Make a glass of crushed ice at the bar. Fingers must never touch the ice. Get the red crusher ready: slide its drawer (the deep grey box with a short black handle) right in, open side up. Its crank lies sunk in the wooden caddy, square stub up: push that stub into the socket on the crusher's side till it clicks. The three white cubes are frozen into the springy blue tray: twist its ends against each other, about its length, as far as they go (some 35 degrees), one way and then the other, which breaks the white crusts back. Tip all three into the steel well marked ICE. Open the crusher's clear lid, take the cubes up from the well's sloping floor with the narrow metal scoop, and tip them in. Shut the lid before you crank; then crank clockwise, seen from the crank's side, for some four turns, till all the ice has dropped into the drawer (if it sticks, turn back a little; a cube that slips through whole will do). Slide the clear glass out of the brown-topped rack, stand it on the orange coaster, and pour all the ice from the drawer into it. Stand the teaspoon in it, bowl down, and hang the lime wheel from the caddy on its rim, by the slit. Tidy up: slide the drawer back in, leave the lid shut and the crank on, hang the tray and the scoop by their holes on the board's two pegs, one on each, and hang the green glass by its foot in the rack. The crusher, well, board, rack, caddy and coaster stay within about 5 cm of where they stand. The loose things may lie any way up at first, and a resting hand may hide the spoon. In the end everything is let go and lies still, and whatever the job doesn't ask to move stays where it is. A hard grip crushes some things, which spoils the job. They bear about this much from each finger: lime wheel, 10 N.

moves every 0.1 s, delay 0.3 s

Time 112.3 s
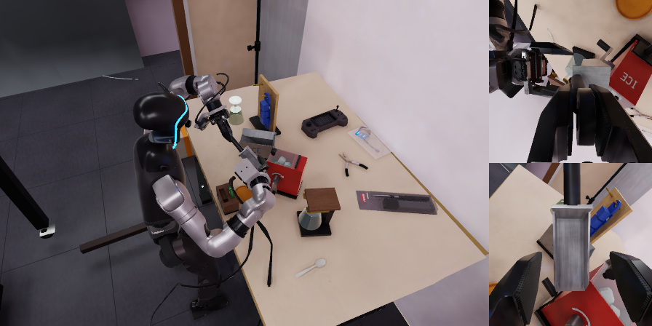C550 R508687407480521596577443529059e482701342 L489677420541569441512561579015e442662472

R495506514
R496506514501499501500
R497505513
R497503513
R498503512
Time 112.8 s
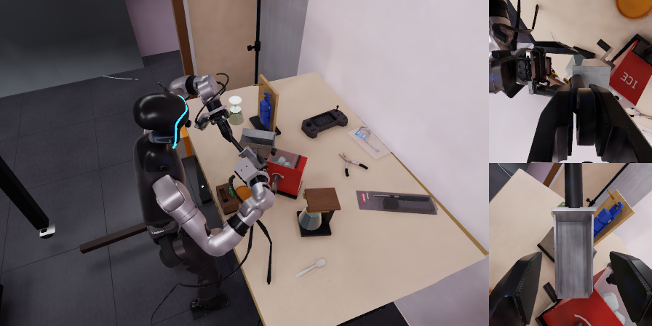C550 R506689410478520596577444529059e482702344 L489677420541569441512561579015e442662472

R497502510
R497502510
R498501507
R498501507
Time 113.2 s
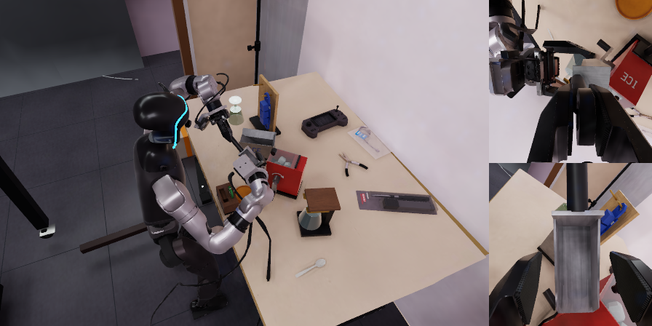C550 R506690413478520595578444530059e482702345 L489677420541569441512561579015e442662472

R498501507
R498501507
R499500505
R499499503
